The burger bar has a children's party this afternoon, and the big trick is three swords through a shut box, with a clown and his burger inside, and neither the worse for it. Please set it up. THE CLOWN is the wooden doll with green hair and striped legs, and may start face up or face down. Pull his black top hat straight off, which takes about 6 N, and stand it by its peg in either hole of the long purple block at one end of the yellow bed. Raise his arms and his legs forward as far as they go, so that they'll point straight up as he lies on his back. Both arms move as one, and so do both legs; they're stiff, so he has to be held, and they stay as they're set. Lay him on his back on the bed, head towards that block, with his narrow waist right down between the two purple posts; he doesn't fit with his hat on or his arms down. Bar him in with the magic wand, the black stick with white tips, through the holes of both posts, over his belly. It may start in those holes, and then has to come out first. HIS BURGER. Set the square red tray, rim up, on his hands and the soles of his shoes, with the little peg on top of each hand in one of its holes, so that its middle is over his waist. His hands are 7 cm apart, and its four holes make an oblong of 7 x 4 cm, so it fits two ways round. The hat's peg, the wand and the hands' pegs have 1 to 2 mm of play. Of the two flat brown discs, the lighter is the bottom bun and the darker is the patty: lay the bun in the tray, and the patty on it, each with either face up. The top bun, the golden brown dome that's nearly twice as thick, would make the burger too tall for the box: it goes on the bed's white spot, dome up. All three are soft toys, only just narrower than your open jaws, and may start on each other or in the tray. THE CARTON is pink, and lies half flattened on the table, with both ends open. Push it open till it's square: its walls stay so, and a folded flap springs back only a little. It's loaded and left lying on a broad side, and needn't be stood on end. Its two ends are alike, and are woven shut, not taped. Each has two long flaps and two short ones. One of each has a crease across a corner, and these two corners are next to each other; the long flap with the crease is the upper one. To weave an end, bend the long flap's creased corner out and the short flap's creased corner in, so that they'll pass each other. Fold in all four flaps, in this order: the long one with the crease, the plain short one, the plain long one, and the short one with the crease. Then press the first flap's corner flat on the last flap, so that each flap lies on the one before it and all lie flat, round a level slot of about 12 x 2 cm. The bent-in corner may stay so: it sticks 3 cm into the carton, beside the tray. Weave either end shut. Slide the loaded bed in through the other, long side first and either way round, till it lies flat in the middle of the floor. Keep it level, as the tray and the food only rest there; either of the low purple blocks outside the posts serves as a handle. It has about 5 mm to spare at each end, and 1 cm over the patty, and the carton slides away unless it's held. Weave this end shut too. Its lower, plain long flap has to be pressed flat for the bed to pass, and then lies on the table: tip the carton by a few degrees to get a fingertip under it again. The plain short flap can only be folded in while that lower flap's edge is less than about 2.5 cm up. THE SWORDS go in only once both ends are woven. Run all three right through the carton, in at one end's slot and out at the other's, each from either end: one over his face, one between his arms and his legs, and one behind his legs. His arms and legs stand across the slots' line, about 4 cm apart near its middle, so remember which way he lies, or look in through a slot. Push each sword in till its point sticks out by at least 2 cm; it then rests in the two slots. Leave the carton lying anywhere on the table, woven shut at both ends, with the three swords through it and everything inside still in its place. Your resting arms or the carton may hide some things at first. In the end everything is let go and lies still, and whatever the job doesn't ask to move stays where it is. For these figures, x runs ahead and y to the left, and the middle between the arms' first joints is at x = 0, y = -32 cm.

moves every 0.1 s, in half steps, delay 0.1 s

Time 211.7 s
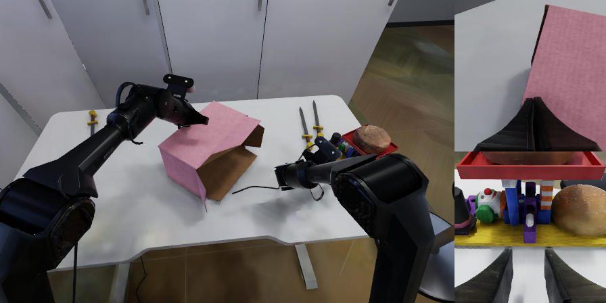C549 R583641358581537545548500412025 L474615380521576561594501466000

R542518522
R540522523
R523518518
R517514515498498504500
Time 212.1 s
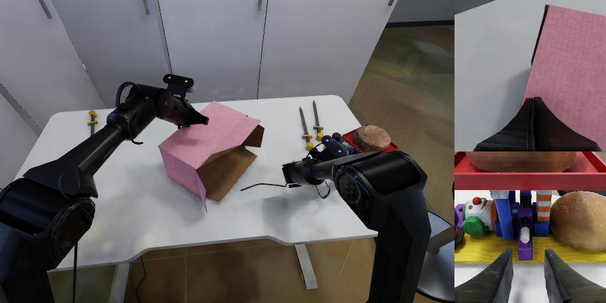C549 R591643361583536543546499411025 L474615380521576561594501466000

R515514515
R511512513
R513514511
R511514511
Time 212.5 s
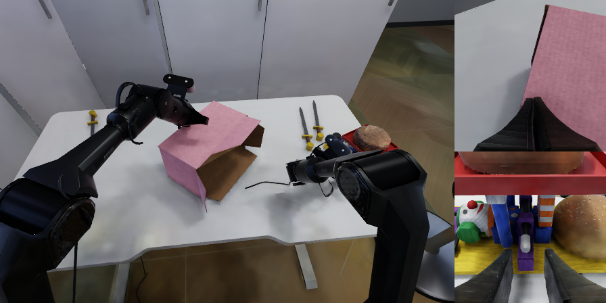C549 R593644362583536543546499411025 L474615380521576561594501466000

R513514511
R511512511
R511512511
R511512513
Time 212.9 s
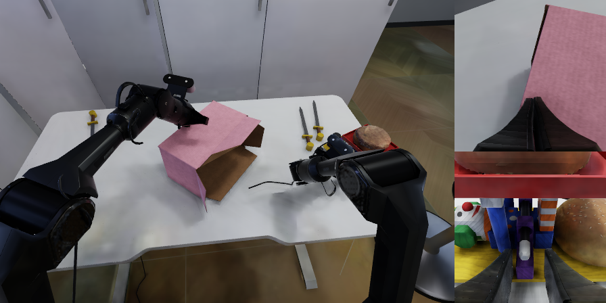C549 R596645364583536543546499411025 L474615380521576561594501466000

R509512511
R503510508
R500508504
R498506504
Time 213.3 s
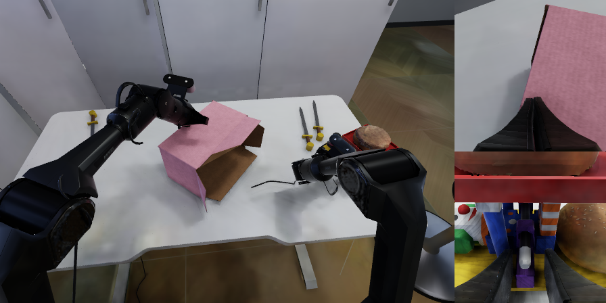C549 R597646365583536543546499411025 L474615380521576561594501466000

R498506504
R496506504
R498506504
R498504502
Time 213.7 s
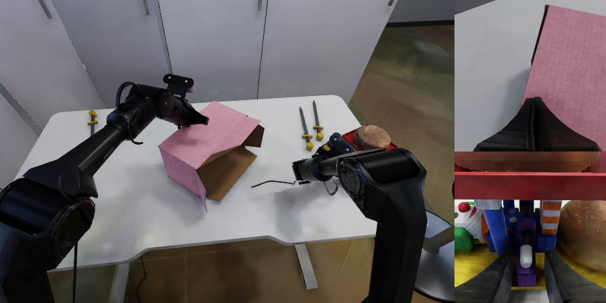C549 R597647365582537543547499412025 L474615380521576561594501466000

hold
R500500500500500500475
R500500500500502500475
R500500500500502500487
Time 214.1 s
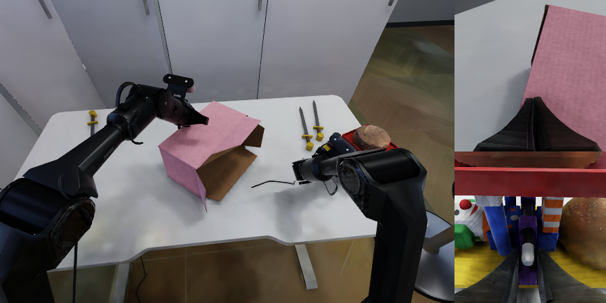C549 R597647365582538543547499412014 L474615380521576561594501466000

R500500500500502500487
R500500500500502500487
hold
hold
hold
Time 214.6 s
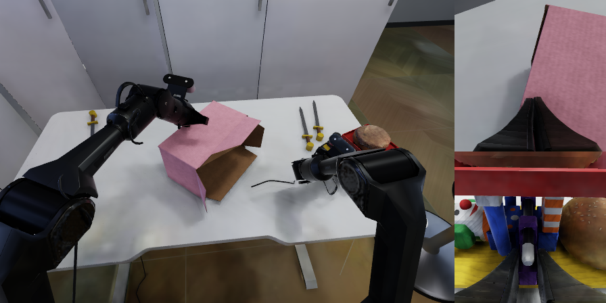C549 R597647365582538543547499412014 L474615380521576561594501466000

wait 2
R500484498
R500468498
R500454498
R500440498
R503432490502494496490
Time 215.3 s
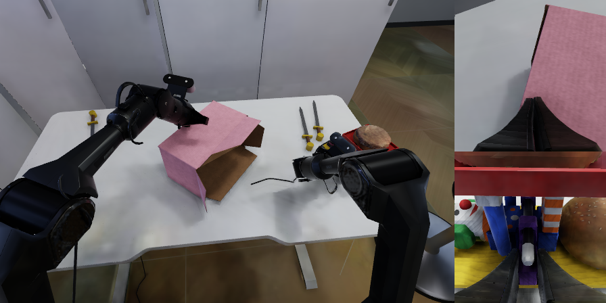C549 R596646365581541541546498411014 L474615380521576561594501466000

R504424482506492495490
R502438456507480493490
R502454434507472491490
R496466423507464491490
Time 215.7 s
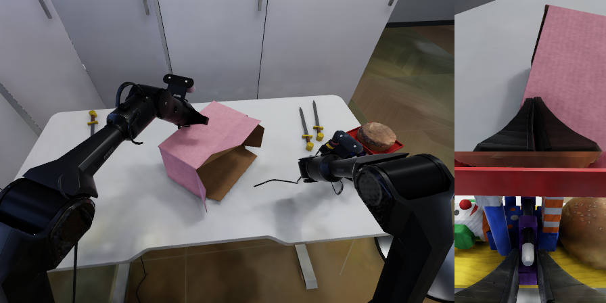C549 R596641358577542547553498415014 L474615380521576561594501466000

R494470423509460493490
R487468435511458493490
R483468444513458493490
R478468456513460493490
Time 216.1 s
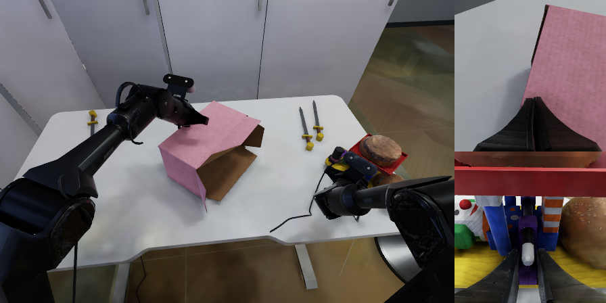C549 R594642344565543563570497429014 L474615380521576561594501466000

R475470464512460495490
R470470475512462495490
R467470483512462495490
R460470493512460495490
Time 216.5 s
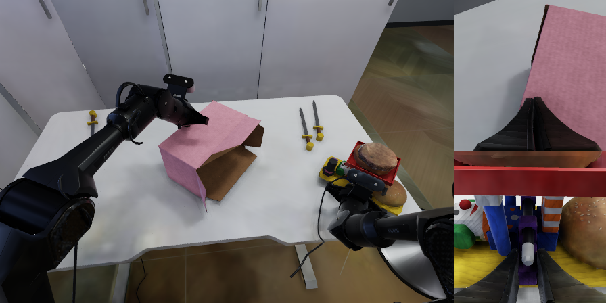C549 R590642338552544574582498443014 L474615380521576561594501466000

R458470498514460495490
R453470504514460495490
R451470508514460495490
R449468510516460497490
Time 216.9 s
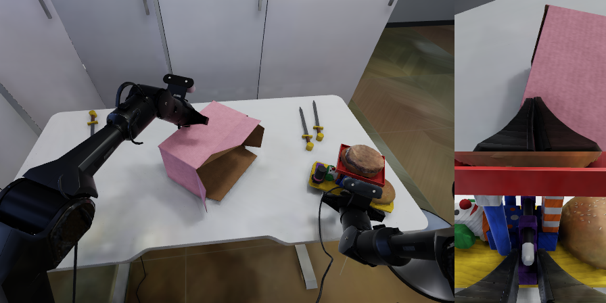C549 R583643336534544583593498462014 L474615380521576561594501466000

R447468510516460497490
R447468510516460497490
R447468510516460497490
R447466512516460499490
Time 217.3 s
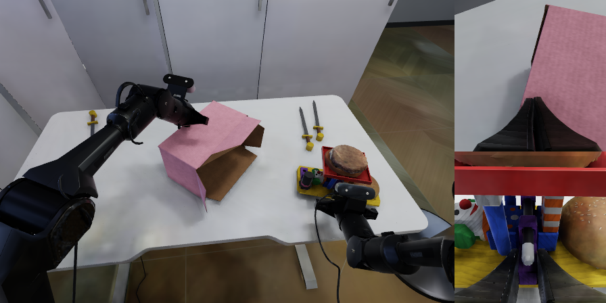C549 R574644336514545588599499485014 L474615380521576561594501466000

R445464511518460500490
R443464511518460502490
R441464509518460502490
R441466511518460502490
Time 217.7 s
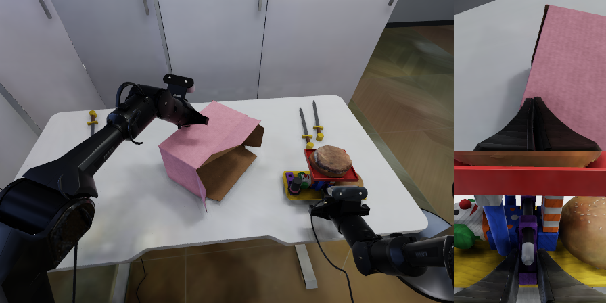C549 R566644336495545589600500506014 L474615380521576561594501466000

R441468511518460502490
R441468511518460504490
R441464513518458506490
R440462517520458506490
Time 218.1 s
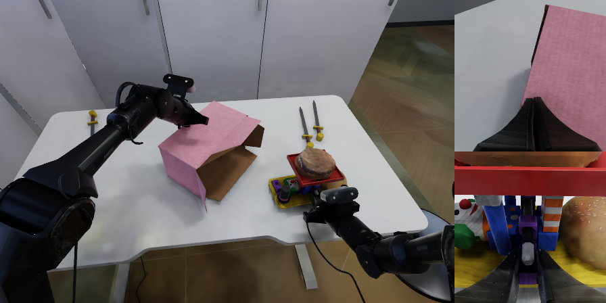C549 R559645335479546586597500524014 L474615380521576561594501466000

R439462515518458506490
R439464513518458506490
R441464511517460507490
R441466511515460507490
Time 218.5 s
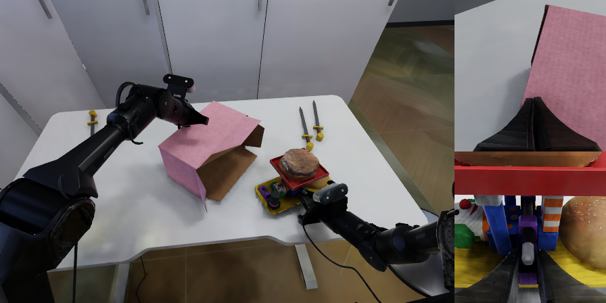C549 R549646335458545578588500548014 L474615380521576561594501466000

R439466509515460509490
R439468509515460509490
R439468507513460509490
R453466506513470509490
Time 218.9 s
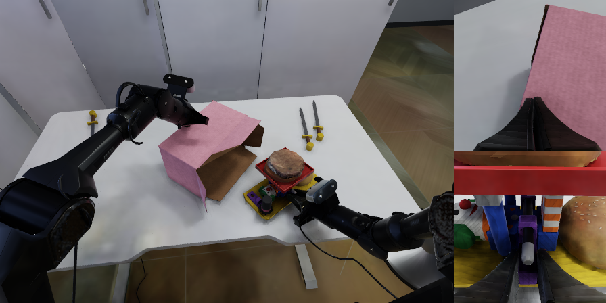C549 R543646335444545570578500562014 L474615380521576561594501466000

R455468504511472511490
R458468502511474511490
R458468502511474511490
R462468501511480511490
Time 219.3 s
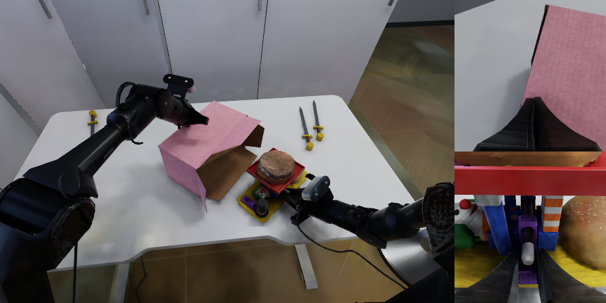C549 R537646336434544561568500573014 L474615380521576561594501466000

R464468501511482511490
R466468501511482511490
R466468503509482511490
R466468501509480511490
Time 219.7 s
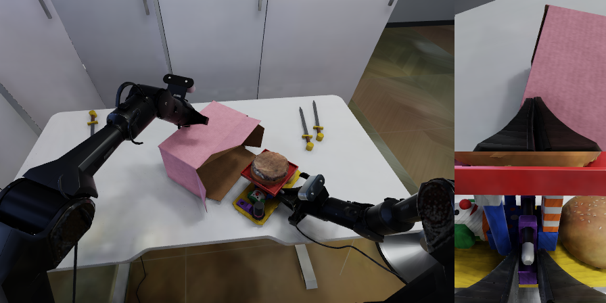C549 R535646335430544557563500578014 L474615380521576561594501466000

R470468501509484513490
R476468500509488513490
R480468500509492513490
R482468500509494511490
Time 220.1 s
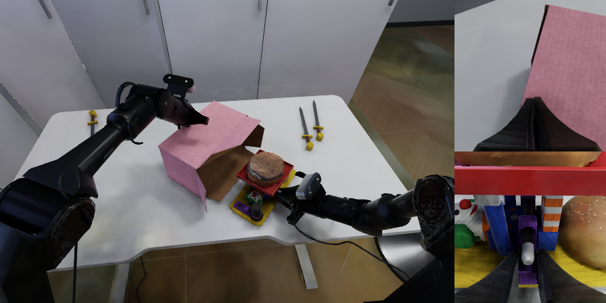C549 R533646335427544552558500581014 L474615380521576561594501466000

R484468503509496511490
R484468503509496511490
R488470503507496511490
R492478503507498507490
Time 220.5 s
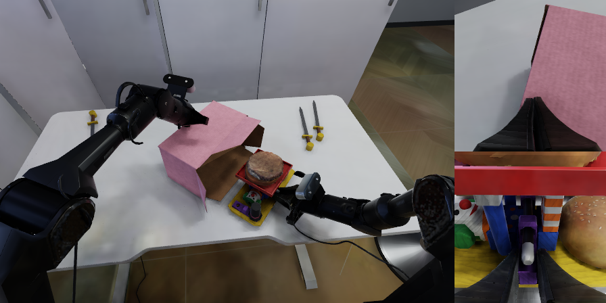C549 R531645335425541552557501582014 L474615380521576561594501466000

R496486502
R500492500
R500496500
hold
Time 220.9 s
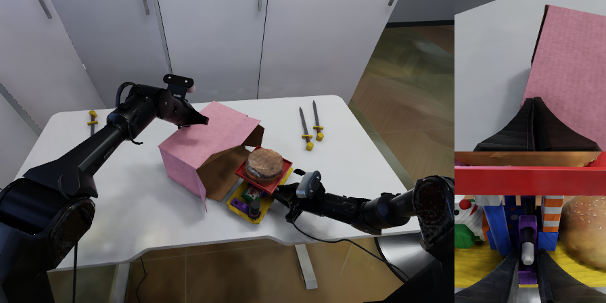C549 R530642336424538552556500583014 L474615380521576561594501466000

hold
hold
hold
hold
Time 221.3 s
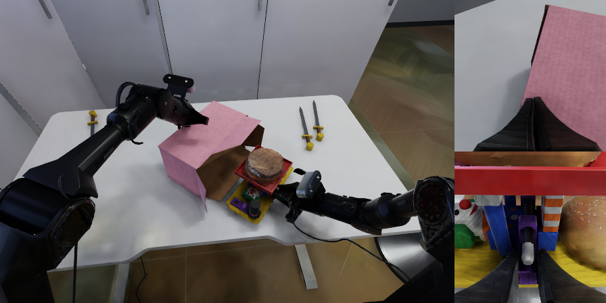C549 R530642336424538552557500583014 L474615380521576561594501466000

hold
hold
R487502507
R475502516
R468502525
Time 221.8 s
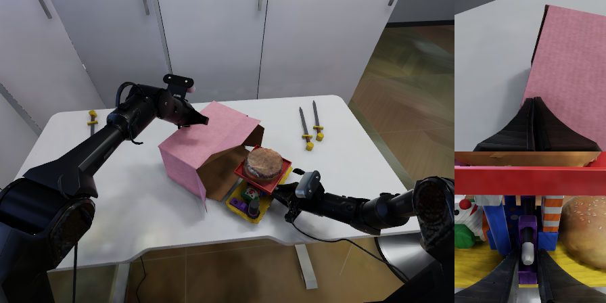C549 R528642336423537552556500583014 L474615380521576561594501466000

R467504533
R471510536
R473514536496502496490
R473516534494502496490
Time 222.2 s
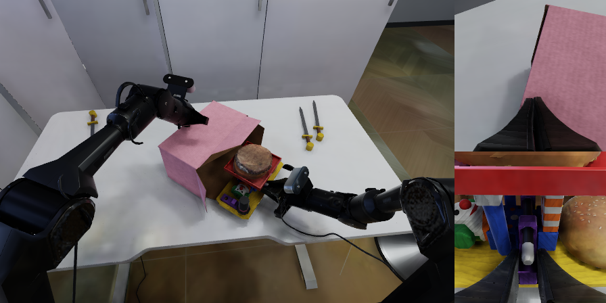C549 R522642339423537552555499583014 L474615380521576561594501466000

R475518534494502496490
R475518532494504496490
R477518530496504496490
R475516532
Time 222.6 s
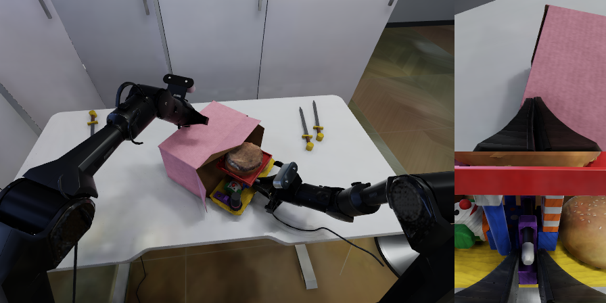C549 R517644343423539551555499583014 L474615380521576561594501466000

R473514534
R469510535
R467510535
R467508537
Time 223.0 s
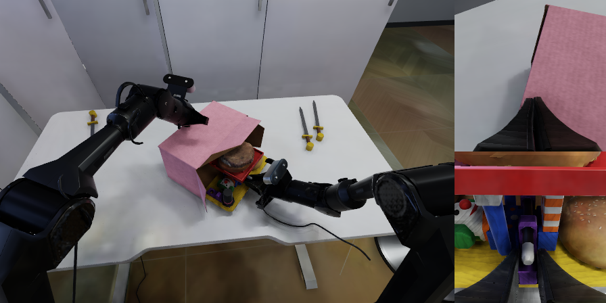C549 R511645347424540551555499583014 L474615380521576561594501466000

R467508537
R467506539
R467504539
R465504539500502500490
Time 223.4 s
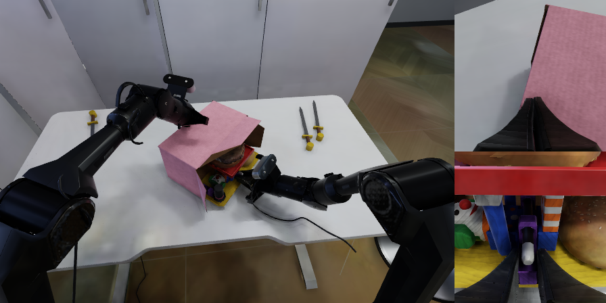C549 R505645351424540551555499583014 L474615380521576561594501466000

R465504539
R465504539500504502490
R465502539
R467500537502504502490
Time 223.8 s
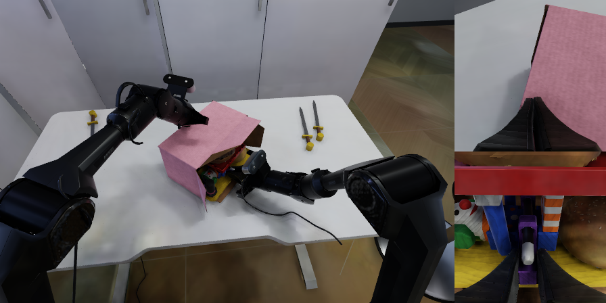C549 R499646355423539551555499583014 L474615380521576561594501466000

R469500535
R475500532
R478498528
R480498526
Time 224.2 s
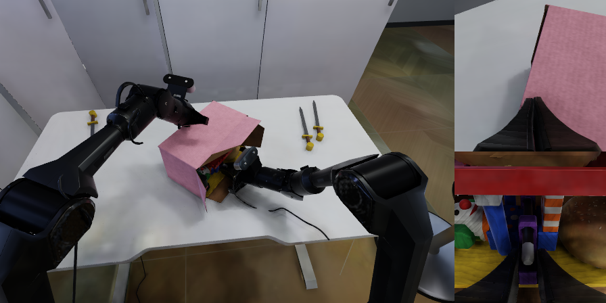C549 R495647359423538552556499583014 L474615380521576561594501466000

R482500525
R488500521
R488500521500502500490
R488500521
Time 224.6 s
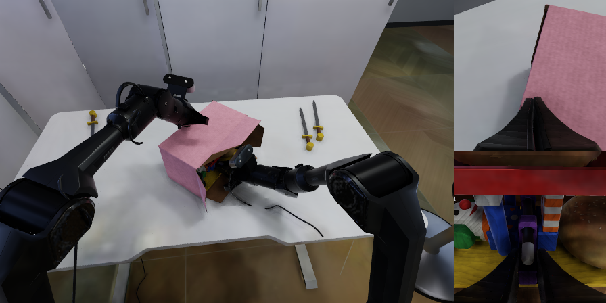C549 R492647360423538552556500583014 L474615380521576561594501466000

R488500521
R490502519
R494504518
R497504516
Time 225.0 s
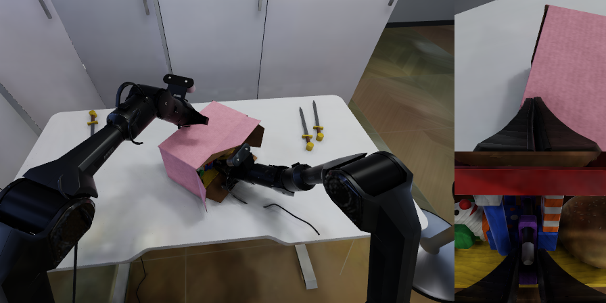C549 R490647362423537552555500583014 L474615380521576561594501466000

R499504514
R501504512
R501504512
R501504512
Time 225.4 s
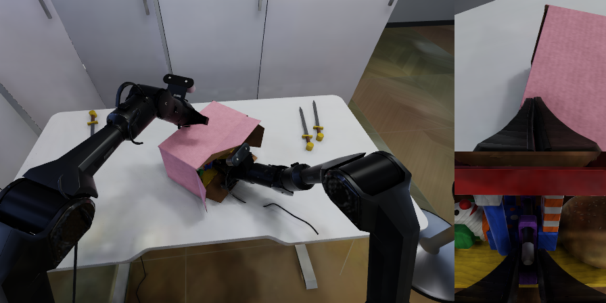C549 R490647362423537552556500583014 L474615380521576561594501466000

R501504510
R501504506
R502504504
R502504502
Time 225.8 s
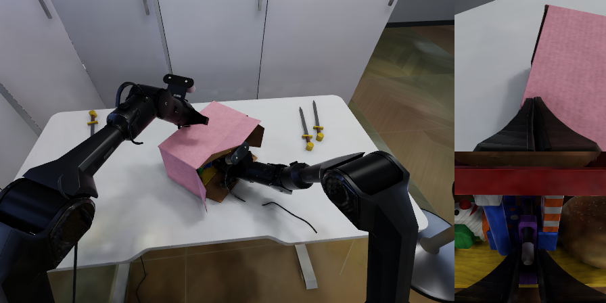C549 R490647363423537552556500583014 L474615380521576561594501466000

hold
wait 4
R502502500500500500514
R502502498500500500511
R500504498500500500508
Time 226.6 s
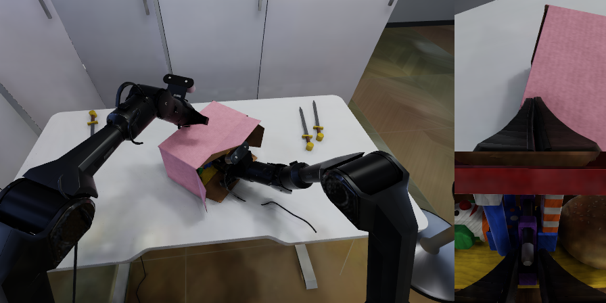C549 R490646364423537552556500583020 L474615380521576561594501466000

R502510494
R503510492
R503510492
R503510492
R502510494
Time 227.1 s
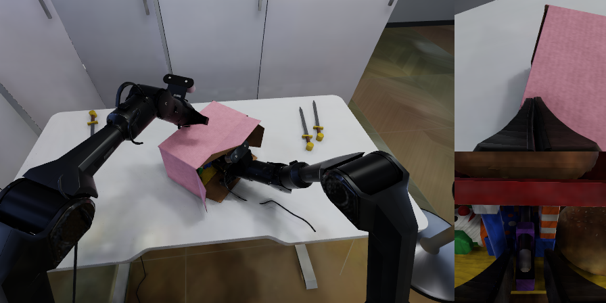C549 R489646364423536553556499583024 L474615380521576561594501466000

R502508496
R500504498
R500504498
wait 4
R515500489
R530498478
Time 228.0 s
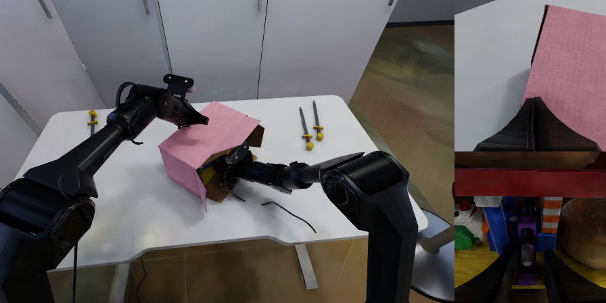C549 R490647363423537552556500583024 L474615380521576561594501466000

R543490470
R551478470
R555464465506500501500
R556456461508500501500
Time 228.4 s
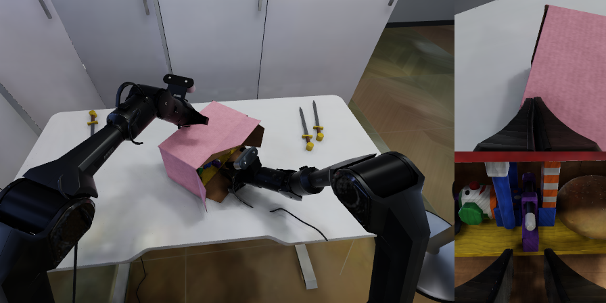C549 R498646357424538552557502582024 L474615380521576561594501466000

R545460466508500501500
R512436455514508505500
R483410440519516508500
R480424456517514507500
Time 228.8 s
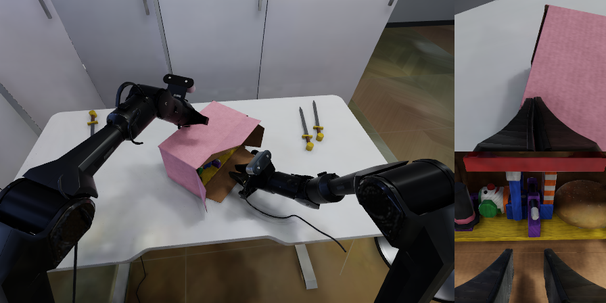C549 R502640350424535555559499581024 L474615380521576561594501466000

R489456483510510503500
R504488502502508500500
R506498504
R506498504
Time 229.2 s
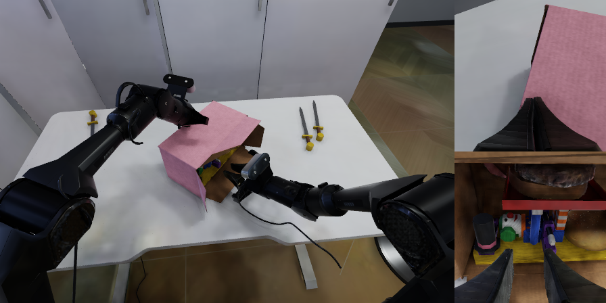C549 R499633346426530560562497578024 L474615380521576561594501466000

R504496502
R504496500
R502498500
hold
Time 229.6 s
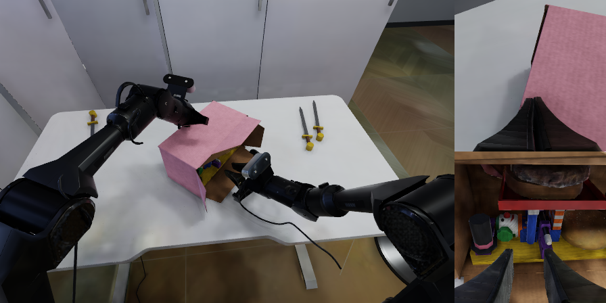C549 R500632347427530561563496577024 L474615380521576561594501466000

R495472461504510504476
R491442421507520509476
R502442400505524508489
R520456403499526508500
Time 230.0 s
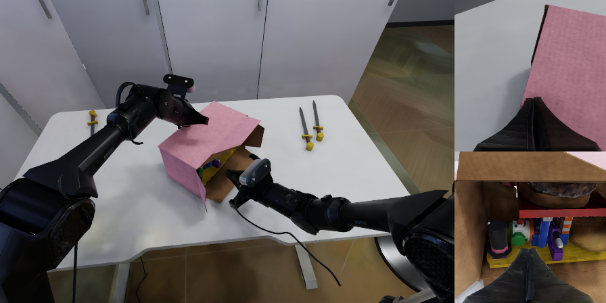C549 R498625335430526567568496573000 L474615380521576561594501466000

R530482426496522506500
R531496444492518503500
R521500470496510502500
R509500487
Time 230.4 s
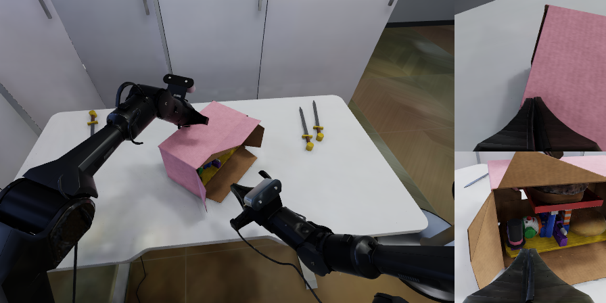C549 R503623325437526573576500565000 L474615380521576561594501466000

hold
hold
hold
R493498487
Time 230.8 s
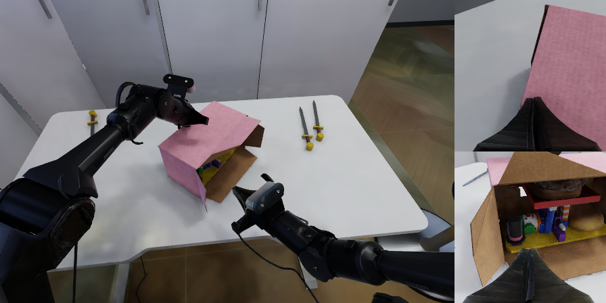C549 R503623324437526573576499565000 L474615380521576561594501466000

R488496475
R462502475
R439508485
R438508495
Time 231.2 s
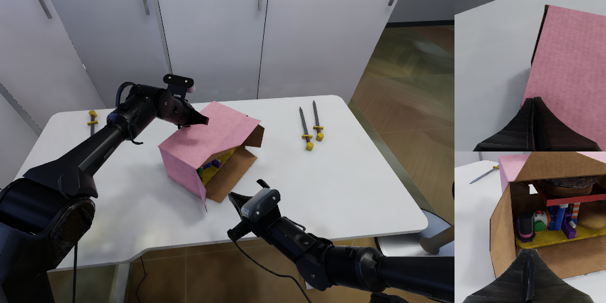C549 R498624319437528572575499566000 L474615380521576561594501466000

R430504500
R422506499502504504500
R428504500
R446506518
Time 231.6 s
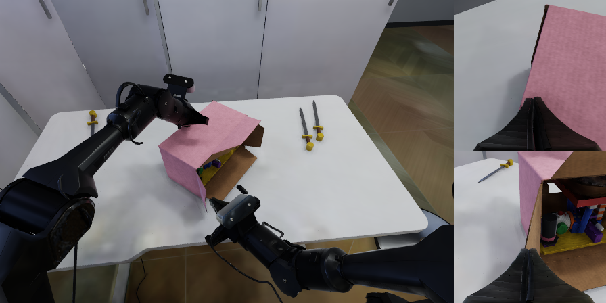C549 R486626318437528573576500565000 L474615380521576561594501466000

R463510535
R493506540
R519500540
R531484537
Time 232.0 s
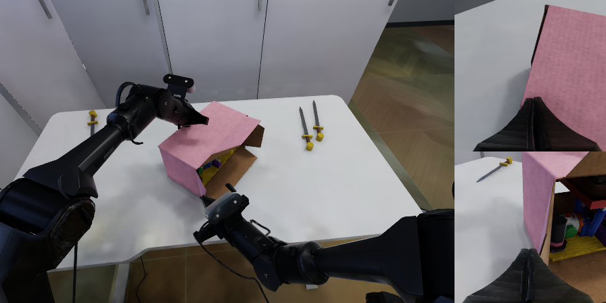C549 R484628322438528573576500565000 L474615380521576561594501466000

R533476535
R525462536
R519458536
R510476543
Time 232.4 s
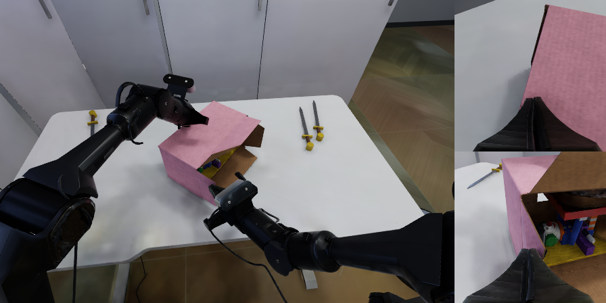C549 R489625328438527574576500564000 L474615380521576561594501466000

R502494550
R494508546
R487520537
R488512525
